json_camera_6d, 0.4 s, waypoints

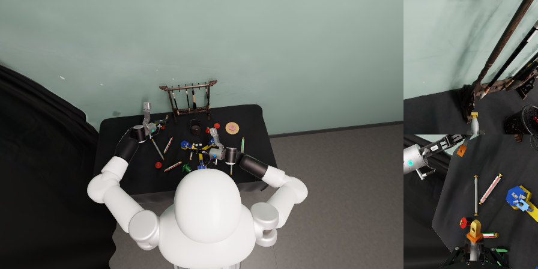R -57 97 1176, -84 -8 53, 53 7 85, 12. L -247 -94 1286, 39 -36 85, 92 8 -38, 12. Camera 1267, -2 -44 -90
{"right": {"position": [-0.057, 0.097, 1.176], "rotation": [0.104, -0.994, 0.017, 0.530, 0.070, 0.845], "gripper": 0.012}, "left": {"position": [-0.247, -0.094, 1.286], "rotation": [-0.073, -0.931, -0.357, 0.920, 0.075, -0.385], "gripper": 0.012}}

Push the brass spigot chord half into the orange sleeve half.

{"right": {"position": [-0.047, 0.125, 1.134], "rotation": [0.224, -0.970, 0.093, 0.239, 0.147, 0.960], "gripper": 0.000}, "left": {"position": [-0.212, -0.068, 1.164], "rotation": [-0.299, -0.938, -0.173, 0.653, -0.069, -0.754], "gripper": 0.000}}
